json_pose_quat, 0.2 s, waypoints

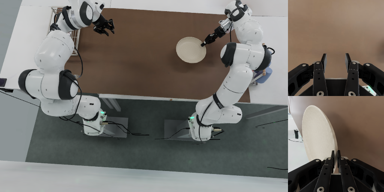R 542 -398 91, -38 67 -64, 31 -55 -77, 9. L 491 273 246, 6 -35 -93, 19 -91 36, 41. Camera -222 12 1168, 30 1 -95, 5 -100 0
{"right": {"position": [0.542, -0.398, 0.091], "rotation": [0.414, -0.875, -0.230, 0.106], "gripper": 0.009}, "left": {"position": [0.491, 0.273, 0.246], "rotation": [0.183, 0.978, 0.099, 0.014], "gripper": 0.041}}

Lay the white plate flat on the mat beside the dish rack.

{"right": {"position": [0.531, -0.356, 0.096], "rotation": [0.410, -0.887, -0.192, 0.092], "gripper": 0.000}, "left": {"position": [0.477, 0.255, 0.238], "rotation": [0.215, 0.968, 0.124, 0.033], "gripper": 0.042}}
